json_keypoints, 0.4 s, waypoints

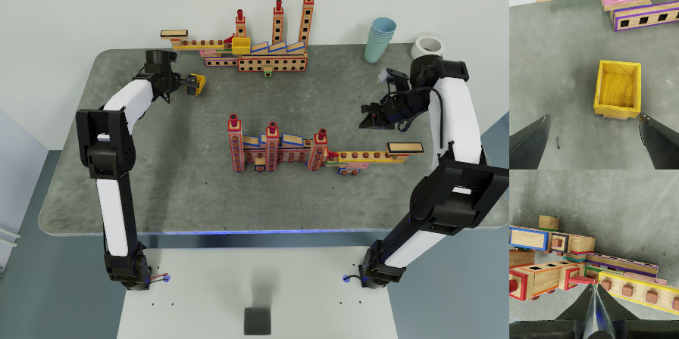R 343 -285 194, 22 46 -86, 14 -89 -44, 0. L 610 248 89, 71 -8 -70, -16 -99 -5, 72. Camera -125 -9 823, 48 1 -88, -1 -100 -1
{"right": {"points": [317.3, -340.2, 296.8, 342.0, -275.8, 198.1, 344.8, -293.5, 189.3]}, "left": {"points": [524.5, 257.5, 172.3, 602.9, 202.6, 86.4, 617.5, 293.6, 91.2]}}

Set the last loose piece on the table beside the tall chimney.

{"right": {"points": [317.3, -340.1, 296.8, 342.2, -275.8, 198.1, 344.9, -293.5, 189.2]}, "left": {"points": [533.5, 251.2, 149.5, 601.3, 182.1, 64.9, 628.0, 270.8, 64.5]}}
